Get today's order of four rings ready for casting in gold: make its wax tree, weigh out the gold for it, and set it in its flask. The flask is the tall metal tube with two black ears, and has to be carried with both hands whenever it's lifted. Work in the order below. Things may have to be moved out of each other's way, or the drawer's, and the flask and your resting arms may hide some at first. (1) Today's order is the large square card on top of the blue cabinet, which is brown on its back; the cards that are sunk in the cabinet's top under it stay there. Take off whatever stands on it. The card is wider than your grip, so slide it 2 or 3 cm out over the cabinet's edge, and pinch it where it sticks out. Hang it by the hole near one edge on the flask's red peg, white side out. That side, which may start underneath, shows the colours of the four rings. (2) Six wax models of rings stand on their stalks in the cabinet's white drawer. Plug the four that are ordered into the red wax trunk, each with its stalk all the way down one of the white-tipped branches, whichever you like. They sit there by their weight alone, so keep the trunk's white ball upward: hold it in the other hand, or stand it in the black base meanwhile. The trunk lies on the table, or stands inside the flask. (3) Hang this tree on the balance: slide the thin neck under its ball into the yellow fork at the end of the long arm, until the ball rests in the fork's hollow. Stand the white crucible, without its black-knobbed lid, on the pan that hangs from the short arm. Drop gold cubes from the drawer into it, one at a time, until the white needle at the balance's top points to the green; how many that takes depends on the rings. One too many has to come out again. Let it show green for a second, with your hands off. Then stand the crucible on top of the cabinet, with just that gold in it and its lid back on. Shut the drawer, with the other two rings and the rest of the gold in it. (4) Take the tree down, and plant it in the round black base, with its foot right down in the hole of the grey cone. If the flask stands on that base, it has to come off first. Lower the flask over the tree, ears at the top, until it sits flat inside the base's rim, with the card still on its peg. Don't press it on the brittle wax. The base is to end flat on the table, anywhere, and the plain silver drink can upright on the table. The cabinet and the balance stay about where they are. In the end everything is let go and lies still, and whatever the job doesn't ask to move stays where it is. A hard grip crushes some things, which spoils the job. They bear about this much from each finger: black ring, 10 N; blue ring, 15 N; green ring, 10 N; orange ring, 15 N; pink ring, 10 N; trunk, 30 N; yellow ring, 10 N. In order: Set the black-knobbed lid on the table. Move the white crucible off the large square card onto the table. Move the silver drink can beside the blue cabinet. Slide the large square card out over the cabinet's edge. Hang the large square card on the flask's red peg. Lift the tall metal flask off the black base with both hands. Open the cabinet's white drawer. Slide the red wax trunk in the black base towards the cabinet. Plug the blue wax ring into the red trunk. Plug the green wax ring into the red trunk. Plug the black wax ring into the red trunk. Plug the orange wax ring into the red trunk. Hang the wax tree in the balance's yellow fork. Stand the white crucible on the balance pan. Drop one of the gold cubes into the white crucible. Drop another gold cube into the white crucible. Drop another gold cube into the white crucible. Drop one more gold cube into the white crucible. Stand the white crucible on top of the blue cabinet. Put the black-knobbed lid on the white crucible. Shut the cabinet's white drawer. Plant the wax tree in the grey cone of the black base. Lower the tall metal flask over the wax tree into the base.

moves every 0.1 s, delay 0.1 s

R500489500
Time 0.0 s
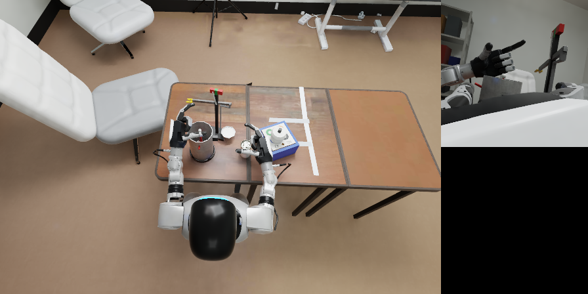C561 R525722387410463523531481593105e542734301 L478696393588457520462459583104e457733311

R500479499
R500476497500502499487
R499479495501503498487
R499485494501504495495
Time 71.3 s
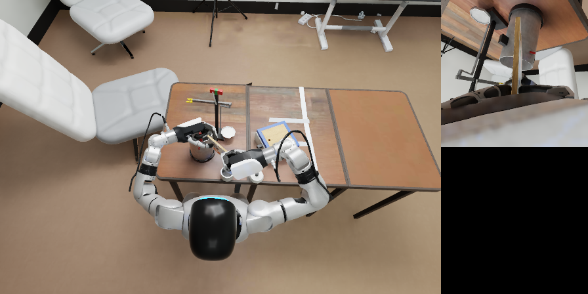C561 R508692351456557569427522435007e575682310 L494701367578530445561483577007e431711323

L500504501
L499503501
L499503501
L499503501
L499502501
L499502501
L499502501
L499502501
hold
R500499501501500500533 L500500500
R500500500500500500533
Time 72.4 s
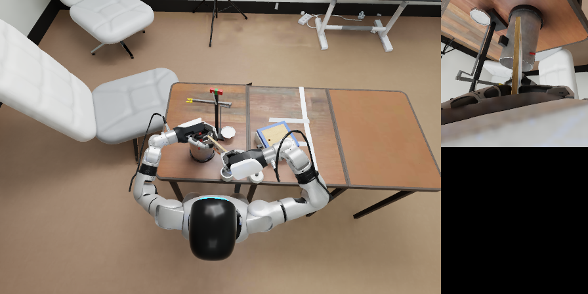C561 R508692351456558569427522435009e575682310 L494701367578530445561484577007e431712323

R506494492500500500520
R512492484497501499506 L502494498503502499499
R512488479497500500500 L491491499503502499499
R509490479496499500500 L479490501503501499499
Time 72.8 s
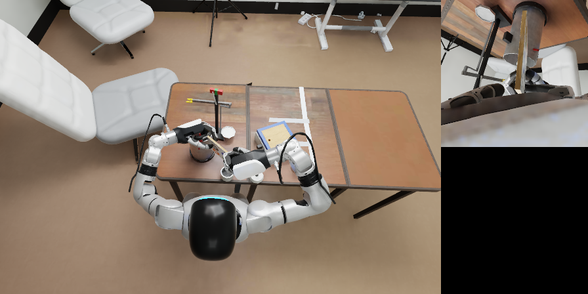C561 R510689349457556571426524437027e575680307 L493703368577530444561487578007e430711323

R505496487494500501500 L474489501
R502501494492501503500 L475489499503499499499
R500506502487503506500 L478489492503496502499
R499509507483505507500 L480490486503493504499
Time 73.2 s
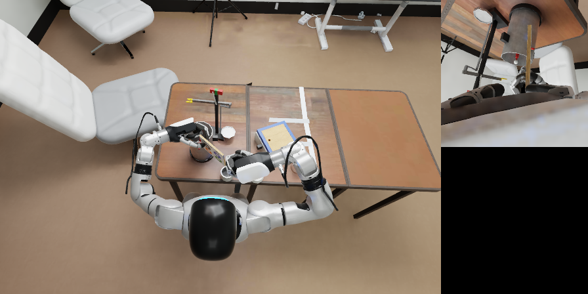C561 R512686346456557569426519436027e576678303 L485702368578532446560487579007e428710321

R499511510480506509500 L481494483502490505499
R499513511478506509500 L483496484502489504499
R499512511477506509500 L482502488503487502499
R498513511477506509500 L481506492503485501499
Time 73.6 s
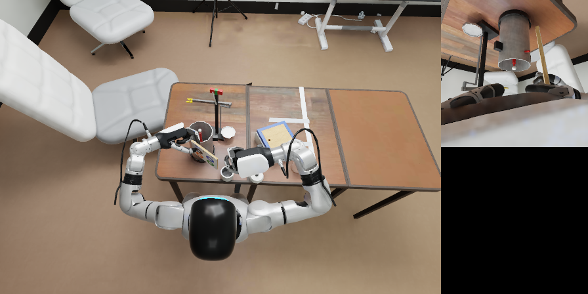C561 R511688349453564560420498439027e576681307 L477703363581538455551492586007e422708310

R499512511477507509500 L482514495501485499499
R498512510477506509500 L482515498502484498499
R498512509477506509500 L484520501500484498499
R498512509477505509500 L484522503498484499499
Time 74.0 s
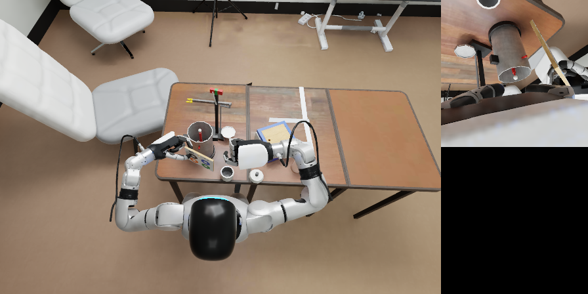C561 R511692355449571548417475450027e575684311 L471710360588536470534494594007e421711298

R498510508478505509500 L487524503496486499499
R498510508478505509500 L488526503494486499499
R498509507478505510500 L491527504493486499499
R497510507478504510500 L493527505492487500499
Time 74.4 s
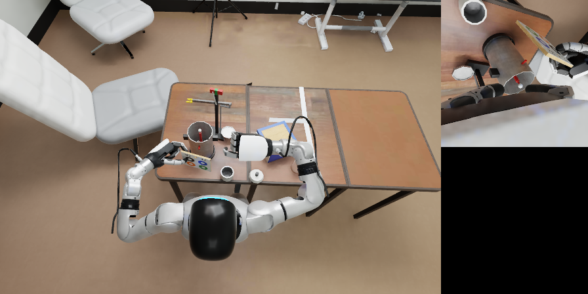C561 R510695359445575535417456465027e574687314 L466720361593532483518500598007e423714290

R497510508478504510500 L497526506492488500499
R497508508479504510500 L500526505492490500499
R497508507479504510500 L503525506492490500499
R498508506479505511500 L504524508493490501499
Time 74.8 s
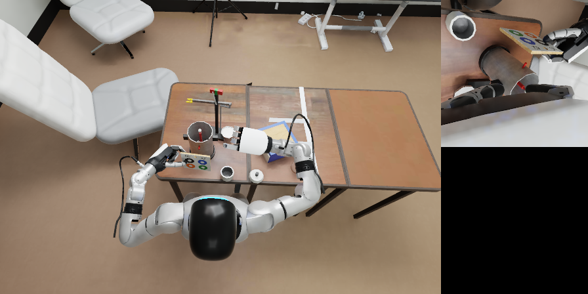C561 R510699364438575522422440484027e572691317 L465728363595531494504509600007e424716287

R497507506479504511500 L504520511495492501499
R497506507480504512500 L504517514497494501499
R496505507481504512500 L502511516499497501499
R497504507481504512500 L501512516
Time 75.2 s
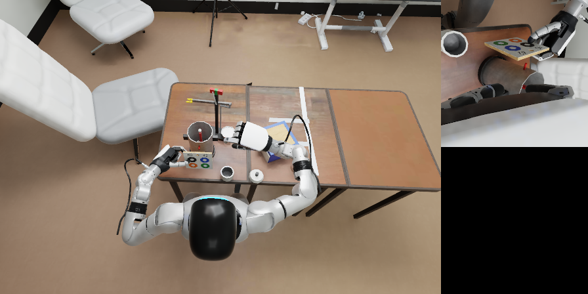C561 R510703368430571511429430507027e571694318 L467734367595531500495514599007e426718289

R497504507481505512500 L500508511
R497504508481505513500 L500506504
R497503508482505514500 L500503500
R496502508482504514500
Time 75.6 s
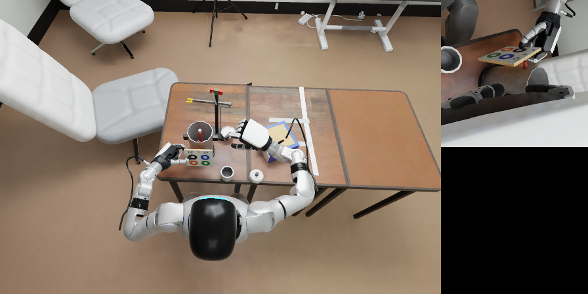C561 R510707373422563502440425529028e570698319 L467736371595531501494516599007e426719292

R498502508482505513500
R498503508482505513500
R497502507482504514500e497513498
R496502507482504514500
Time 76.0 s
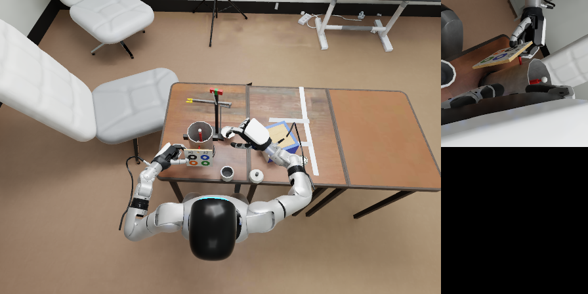C561 R510711377414552497454427551028e569701319 L467736371595532501494516599007e426719292

R498500508483505514500
R499498509484505514500
R496501506484504514500
R495503506484505514500
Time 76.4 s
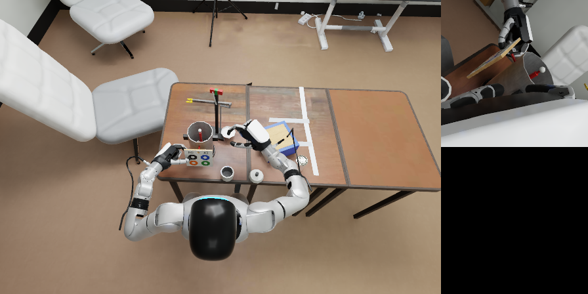C561 R511714382408538496470435569028e568705318 L467736371595532501494515599007e426719292

R495503506484506514500
R494504506484506514500
R493505506484505514500
R492506506484505514500
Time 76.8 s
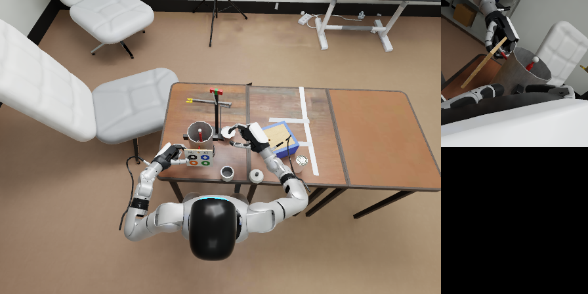C561 R511718385403523500487447584028e568708317 L467736371595532501494515599007e426719292

R491509507483504513500
R489511506482503513500
R487512505482500512500
R486510504483498511500
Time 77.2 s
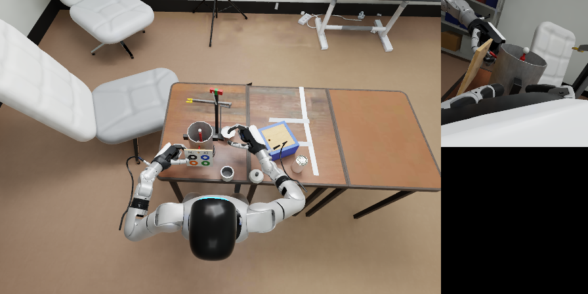C561 R510724389401510504500466594028e566711317 L467736371595532501494515599007e426719292

R490505502489498507500
R491502502491496506500
R490500501492495506500
R492498502494495506500
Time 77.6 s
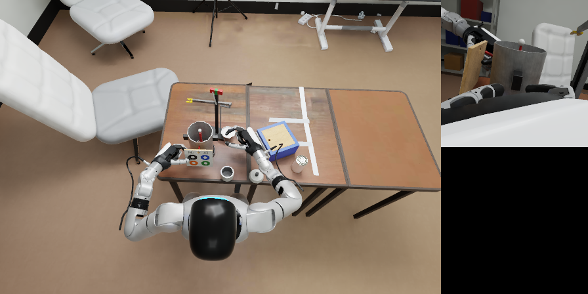C561 R508730391400502502502484599028e564713318 L467736371595532501494515599007e426719292

R492497501495496505500
R491496500495495505500
R490495500495495505500
R492494499497496504500
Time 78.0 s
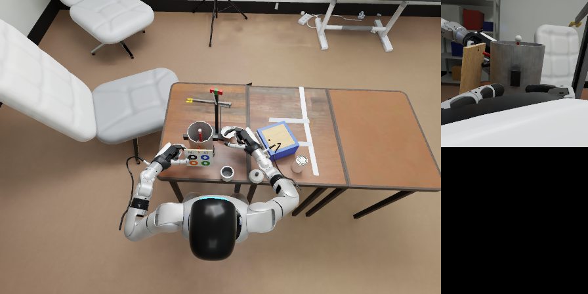C561 R507733392400497500500494600028e562713320 L467736371595532501494515599007e426719292

R493494501497496504500
R491494501497496504500
R492492500499496504500
R494490499501497503500
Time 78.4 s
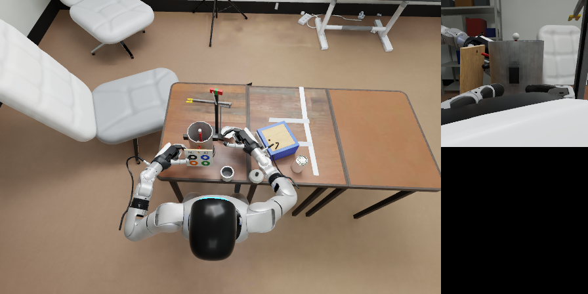C561 R506735393400494498498502600028e560714321 L467736371595532501494515599007e426719292

R494489498503498502500
R493488498503498502500
R493488498504498502500
R494488498504498502500
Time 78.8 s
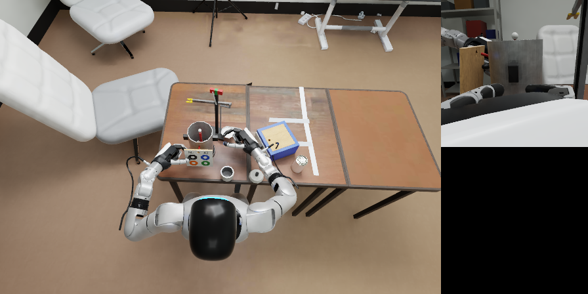C561 R506735393400493497497503600028e560714322 L467736371595532501494515599007e426719292

R496490499503498502500
R496493499
R498496500
hold
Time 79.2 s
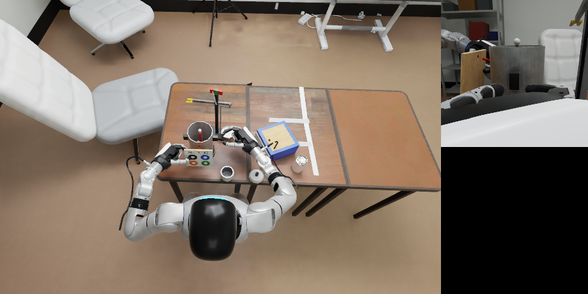C561 R505732393400492496496501600028e560714322 L467736371595532501494515599007e426719292

hold
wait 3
L500500502
L500500504
L500501506501501500499
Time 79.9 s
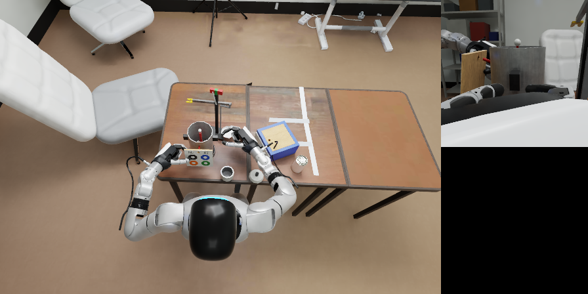C561 R504732393400492495495500600028e560714322 L467736371595532501494515599007e426719292

L500501507
L500501505
L501500502
hold
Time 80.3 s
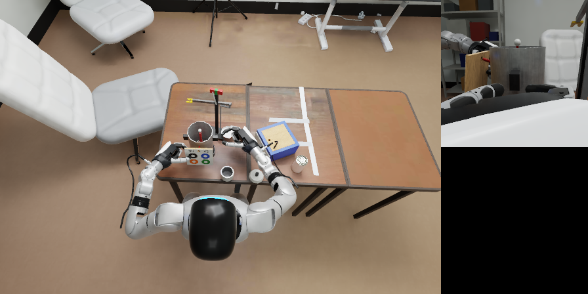C561 R504732393400492495495500600028e560714322 L467737373595532501495515599007e426719294

hold
L500499503
L500499504
L500501505
L500501504
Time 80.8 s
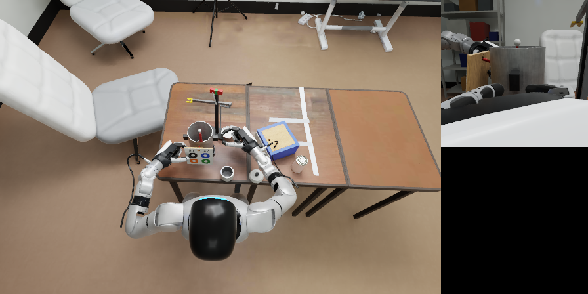C561 R504732393400492495495500600028e560714322 L467737373595532500495514599007e426719295

L500501504
L500501504
L500500505501501501499
L501500505502501501499
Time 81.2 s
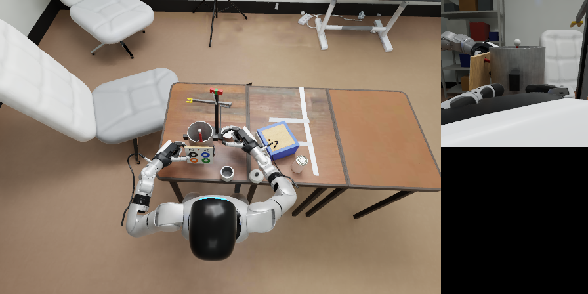C561 R504732393400492495495500600028e560714322 L467737375595532500495514599007e427720296

L500500505503501500499
L500500505503500500499
L500500505503500500499
L500500505504500500499
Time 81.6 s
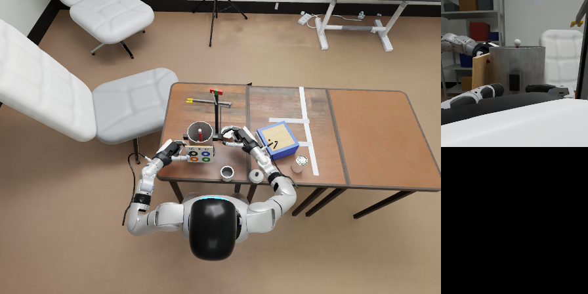C561 R504732393400492495495500600028e560714322 L467737376595532501495512599007e427720297

L500500506504500500499
L500500506504500501499
L500500504
L500499502
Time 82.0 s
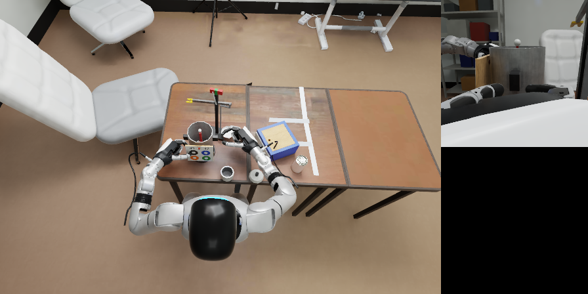C561 R504732393400492495495500600028e560714322 L467738378595532502495508600007e428721297

hold
hold
L500499500500500500524
L500500500500500500524
L489498500500500500513
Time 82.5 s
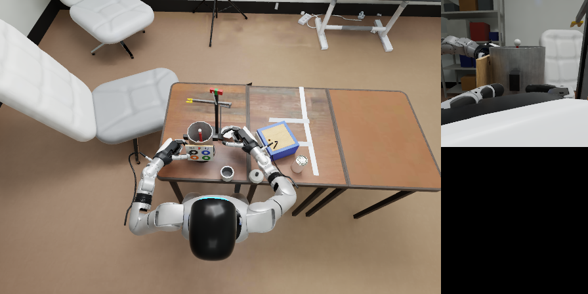C561 R504732393400492495495500600028e560714322 L467738378595532502495507600012e428721298

L477495500500500500505
L472493500501500501500
L473489500
L482487499504500501500
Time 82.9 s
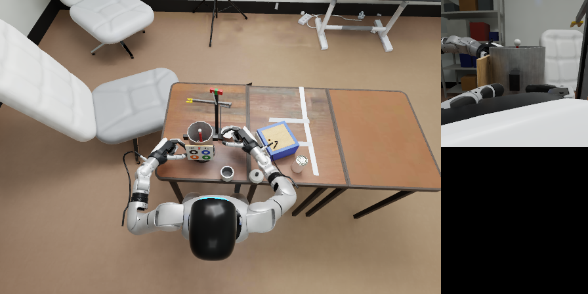C561 R504732393400492495495500600028e560714322 L461737378594534502496507600018e427720298

L488486498506501501500
L492485497508501502500
L492486496508501502500
L492486497507501503500
